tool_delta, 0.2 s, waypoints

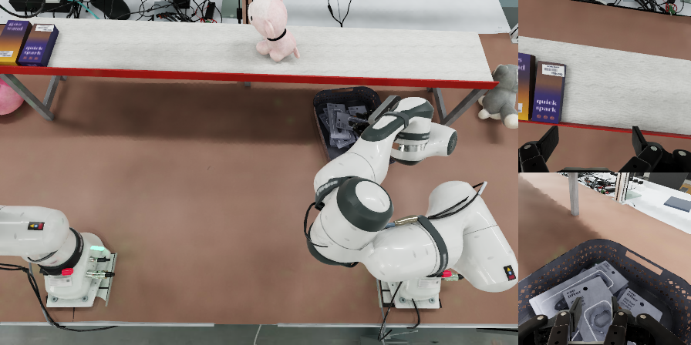R 366 981 633, -52 60 61, 69 -13 71, 40. L -537 581 736, 6 99 8, 99 -7 10, 89. Camera 1075, 2 92 40, 100 -2 0

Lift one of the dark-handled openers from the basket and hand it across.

R481511483516514498499
